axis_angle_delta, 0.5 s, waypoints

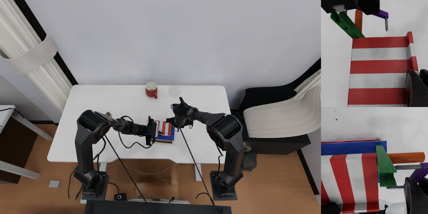R 296 -111 178, 9 -2 -100, -12 -99 1, 8. L 257 -1 156, 12 -72 -69, -96 9 -26, 5. Camera -135 -16 1090, 52 1 -85, 1 -100 -1

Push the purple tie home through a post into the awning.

right position: -0.1 0.4 -0.5; rotation: 0.49 0.37 0.79 0.6; gripper: 0.0
left position: 0.0 0.0 0.0; rotation: -0.23 -0.80 0.56 0.1; gripper: 0.0
